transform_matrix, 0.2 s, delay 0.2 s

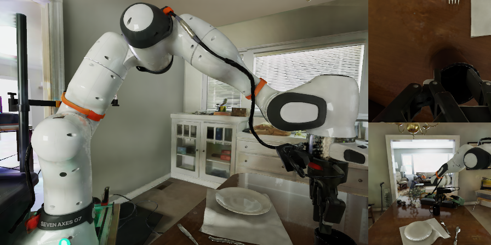R 605 -223 138, 3 3 -100, 57 82 4, 41. Camera 173 -535 410, 26 96 -8, 97 -26 2
matrix: -0.819 0.573 0.030 0.605 0.573 0.819 0.028 -0.223 -0.009 0.040 -0.999 0.138; gripper: 0.041

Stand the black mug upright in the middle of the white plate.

matrix: -0.805 0.594 0.000 0.618 0.594 0.805 0.003 -0.246 0.001 0.002 -1.000 0.124; gripper: 0.040
